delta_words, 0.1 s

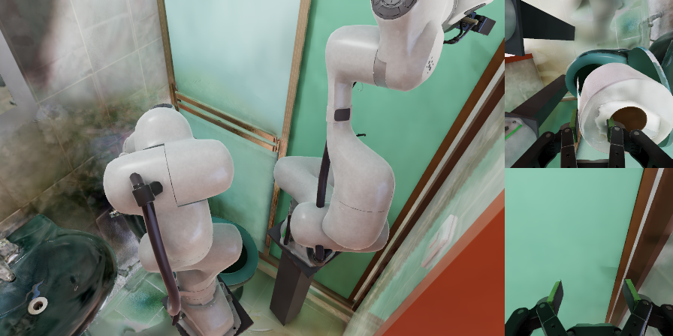R 451 294 730, 70 33 63, 67 -3 -74, 87. L -199 963 784, 10 99 -11, -73 15 67, 40. Camera 1137, 4 73 69, 100 -5 0

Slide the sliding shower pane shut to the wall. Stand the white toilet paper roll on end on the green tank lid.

R left 7 down 11 away 2 tipaway 1 tipleft 2 open 1 L left 54 up 87 away 16 tipaway 2 cw 5 tipleft 3 close 22
